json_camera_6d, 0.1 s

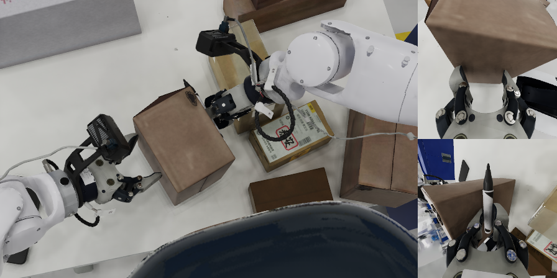R -2 -40 927, -70 33 63, 59 -23 77, 16. L -105 37 913, 78 -30 55, 54 77 -34, 70. Camera 1045, 0 -28 -96
{"right": {"position": [-0.002, -0.040, 0.927], "rotation": [-0.401, -0.915, 0.038, 0.591, -0.227, 0.774], "gripper": 0.016}, "left": {"position": [-0.105, 0.037, 0.913], "rotation": [0.319, -0.562, -0.763, 0.535, 0.771, -0.344], "gripper": 0.070}}

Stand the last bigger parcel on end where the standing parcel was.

{"right": {"position": [0.003, -0.031, 0.934], "rotation": [-0.408, -0.910, 0.072, 0.588, -0.201, 0.783], "gripper": 0.000}, "left": {"position": [-0.096, 0.041, 0.919], "rotation": [0.260, -0.622, -0.739, 0.533, 0.730, -0.427], "gripper": 0.070}}
